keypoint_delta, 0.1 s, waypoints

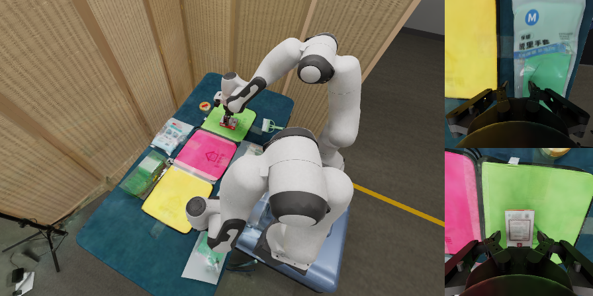R 46 1002 854, 3 100 -2, 36 1 93, 85. L -85 1019 208, 1 100 -1, 92 -1 -38, 47. Camera 1051, 0 84 54, 100 0 0

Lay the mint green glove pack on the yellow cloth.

R498516501494501504495499504 L497514502500501500500501500
